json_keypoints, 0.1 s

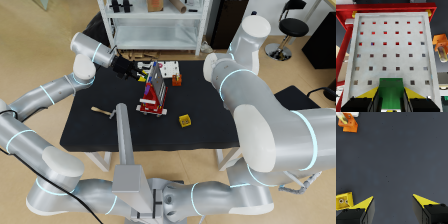R 519 -329 251, 17 3 -99, 19 -98 0, 48. L 595 81 223, -16 -86 -48, 98 -19 1, 30. Camera -115 -42 965, 55 -1 -84, 1 -100 2
{"right": {"points": [498.6, -333.2, 368.7, 512.4, -296.0, 250.5, 525.3, -362.8, 250.5]}, "left": {"points": [614.3, 184.7, 280.2, 619.6, 76.6, 222.7, 570.6, 85.8, 222.5]}}

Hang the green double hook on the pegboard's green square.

{"right": {"points": [498.8, -333.0, 368.8, 512.6, -295.9, 250.6, 525.5, -362.8, 250.7]}, "left": {"points": [612.7, 189.2, 262.4, 601.1, 78.1, 217.3, 581.5, 82.0, 217.4]}}
